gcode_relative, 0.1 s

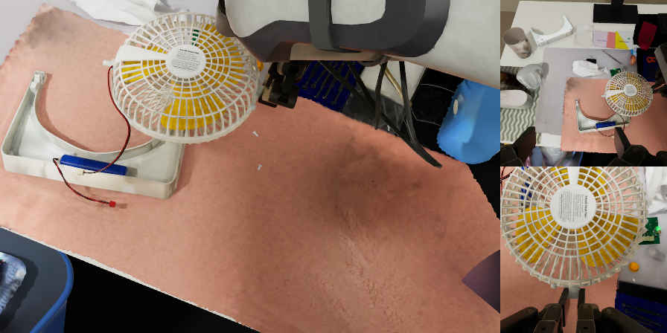R 500 108 97, -4 21 -98, 99 12 -1, 13. L 348 363 398, 50 0 -87, 1 -100 0, 88. Camera -3 2 860, 47 11 -88, 31 -95 4

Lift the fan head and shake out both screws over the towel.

T1 G91 G1 X-1.5 Y11.9 Z-0.9 A0.3 B0.1 C0.0 S0.3
